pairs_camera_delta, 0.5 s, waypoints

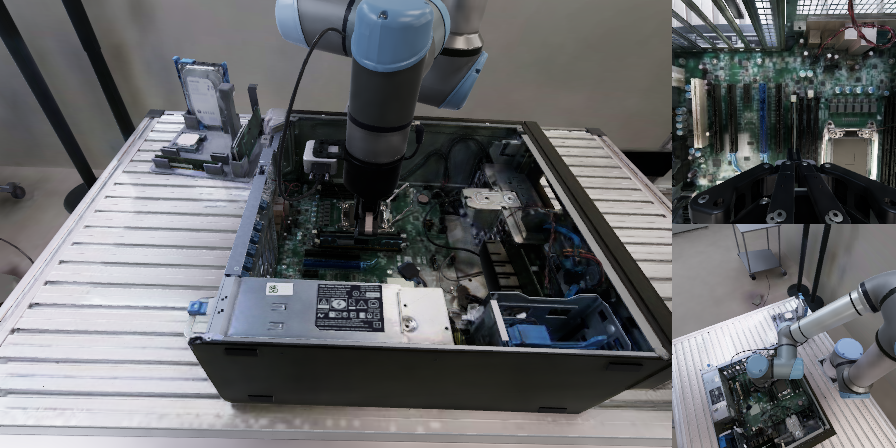R 42 21 557, -4 69 73, 4 -73 69, 2. Camera 468, 4 -69 -72

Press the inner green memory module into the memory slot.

position x=+0 y=+2 z=+2 rotation rx=-0.2 ry=-0.1 rz=+0.0 grip=+1
